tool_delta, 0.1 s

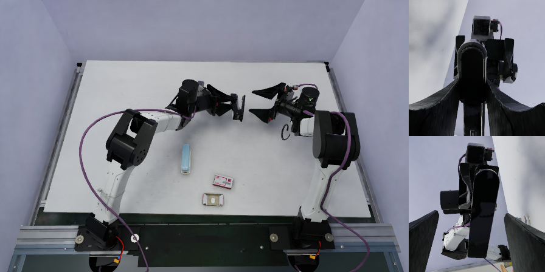R 189 818 634, -83 12 55, -5 96 -29, 79. L 106 832 642, 87 23 44, 8 -94 34, 29. Camera 946, 0 86 51, 100 0 0

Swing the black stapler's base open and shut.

R504518538499499509501 L498515500495498502471
